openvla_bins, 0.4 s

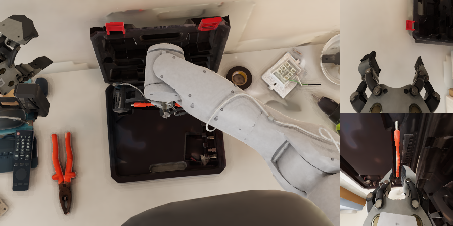R -12 -30 977, -2 20 98, 1 -98 20, 21. L -239 -131 692, 64 -68 35, 3 48 88, 96. Camera 1020, 0 -24 -97

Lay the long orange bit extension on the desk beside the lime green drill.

125 126 129 125 130 128 44 116 132 127 128 128 128 201
